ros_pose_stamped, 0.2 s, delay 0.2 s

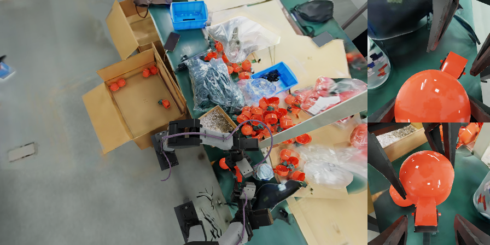R 293 -95 419, 38 75 -54, 89 -45 0, 44. L 315 -38 418, 5 -69 -72, -100 -8 1, 58. Camera 46 42 1336, 10 26 -96, 94 -35 0
right_pose: {position: {x: 0.2931, y: -0.0951, z: 0.4191}, orientation: {x: -0.748, y: -0.458, z: -0.409, w: 0.253}}
right_gripper: {position: 0.0436}
left_pose: {position: {x: 0.3155, y: -0.0383, z: 0.4179}, orientation: {x: 0.682, y: -0.629, z: 0.271, w: 0.257}}
left_gripper: {position: 0.0583}

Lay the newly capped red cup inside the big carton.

right_pose: {position: {x: 0.2883, y: -0.0977, z: 0.4122}, orientation: {x: -0.755, y: -0.454, z: -0.400, w: 0.253}}
right_gripper: {position: 0.0456}
left_pose: {position: {x: 0.3147, y: -0.0424, z: 0.4221}, orientation: {x: 0.674, y: -0.630, z: 0.274, w: 0.272}}
left_gripper: {position: 0.0173}
